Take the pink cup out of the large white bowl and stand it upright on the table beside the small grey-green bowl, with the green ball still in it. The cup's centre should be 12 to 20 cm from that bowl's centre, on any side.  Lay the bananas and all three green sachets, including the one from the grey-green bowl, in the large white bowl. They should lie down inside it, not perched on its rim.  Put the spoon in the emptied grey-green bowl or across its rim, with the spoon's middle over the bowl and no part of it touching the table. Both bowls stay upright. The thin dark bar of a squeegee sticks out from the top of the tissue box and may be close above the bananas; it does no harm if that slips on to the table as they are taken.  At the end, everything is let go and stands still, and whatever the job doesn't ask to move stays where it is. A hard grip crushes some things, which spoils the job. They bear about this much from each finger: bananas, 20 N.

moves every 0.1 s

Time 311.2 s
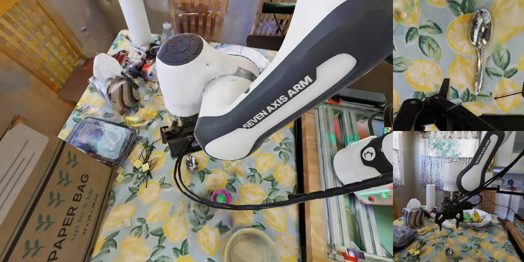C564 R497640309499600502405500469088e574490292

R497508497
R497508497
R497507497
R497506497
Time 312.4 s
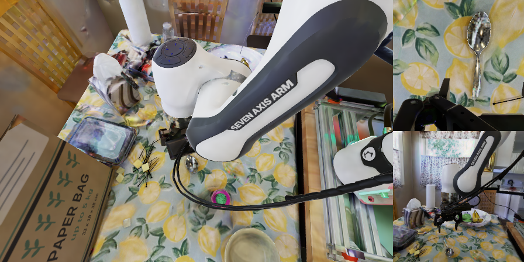C564 R496643308501600500405501468088e572491292

hold
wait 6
R500512499500499500460
R498525499500499500460
R498540499500499501460
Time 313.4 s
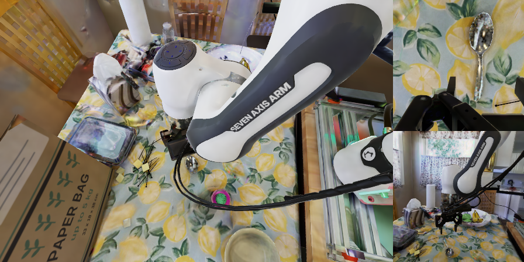C564 R497645308502600500405502467070e570493292

R495551500500499501460
R492545501500499502468
R490539500500499502478
R489531500500499503488
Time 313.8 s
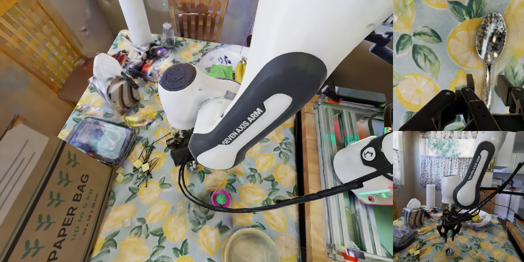C564 R498656308503600500406503467034e564499293

R489526500500499503500
R489523500500499504500
R490520499500499504500
R491517499500499503500
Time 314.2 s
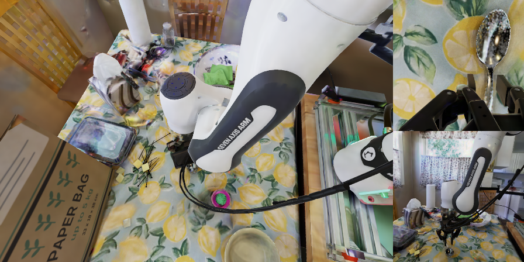C564 R497662308503600500406503467032e560503294

R492514499500499503500
R491512499500499503500
R491510499500499503500
R492508499500499503500
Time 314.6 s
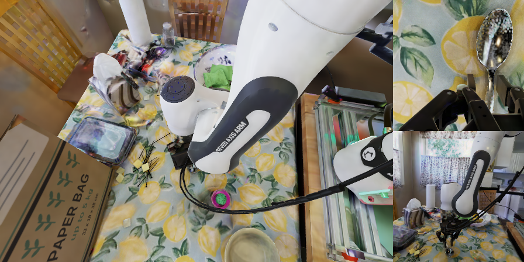C564 R497664308503600500406503467032e559504294

R492507499500499503500
R492506499500499503500
R493506499500499503467
R493505499500499503467
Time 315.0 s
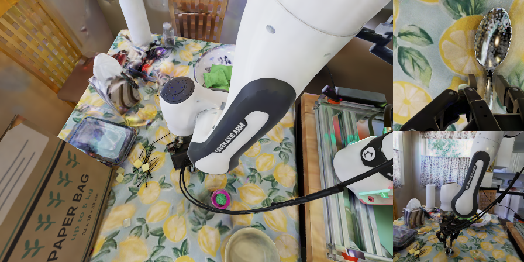C564 R496664308502600500406502467024e559505294

R495505499499499503470
R496504499499499502481
R498504499499500501484
R499504499499500501484
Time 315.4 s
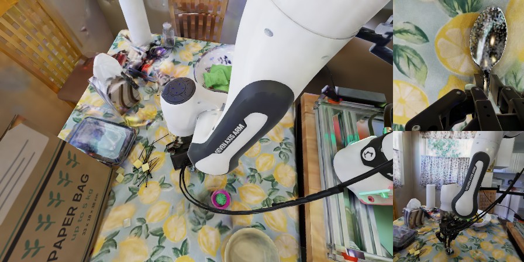C564 R495664308500600501406501466016e558505294

R500504499499500500484
R500504499
R501504499
R501504499
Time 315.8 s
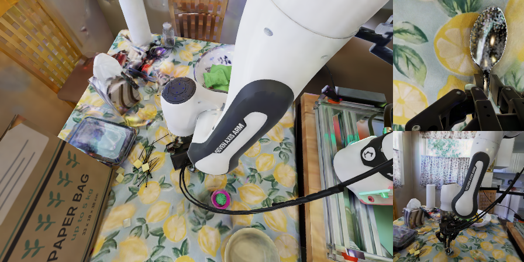C564 R495664308500600500406500466016e559505294

R501504499
R501494499
R501484499
R502465497
R503447496500500500490
R511433487502500500490
R523425479504501500490
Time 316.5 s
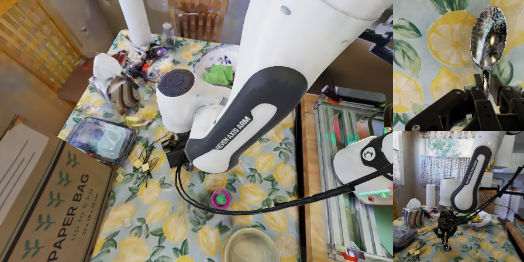C564 R492656307497600501406497465016e562501293

R531432475505501499490
R535442476506501498490
R532459485505502497490
R527473496503502497490
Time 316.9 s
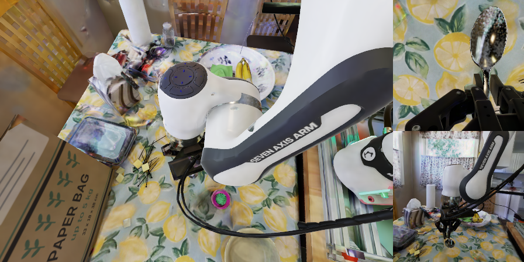C564 R495643298495600504407497464016e572491287

R522482503503503497490
R518487507502503497490
R516487506502502497490
R514487504502502497490
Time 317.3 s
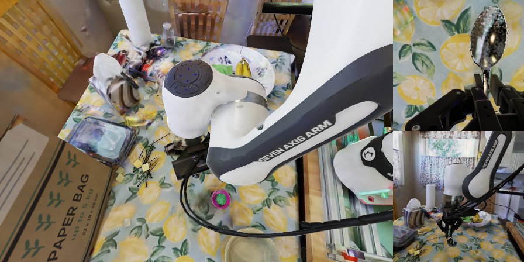C564 R498642299497600504406498465016e574489286

R512487502502501498490
R508488500
R504492499
R502497499
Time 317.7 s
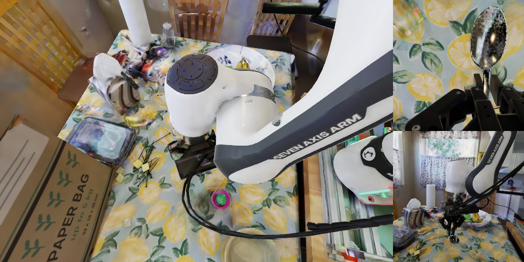C564 R500639299498600506406500466016e577487286

hold
R499503501
R498503501
R497503501
R497503501
R497503501
R497503501
R497503501
R497503501
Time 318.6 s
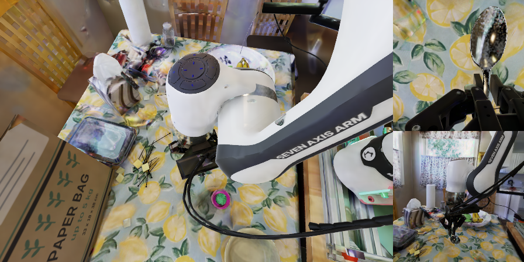C564 R501639299498600506406500466016e577487286

R496502501
R496501501
R497501500
R498500500
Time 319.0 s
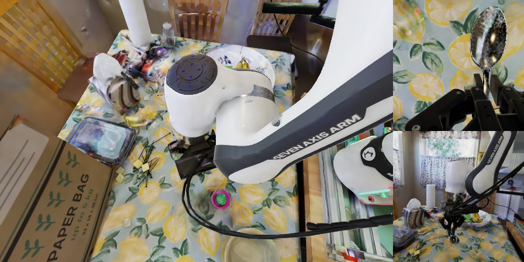C564 R500639299498600506406500466016e577487286

hold
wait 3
R508499487502499502490
R515497475504498503490
R517497473504498503490
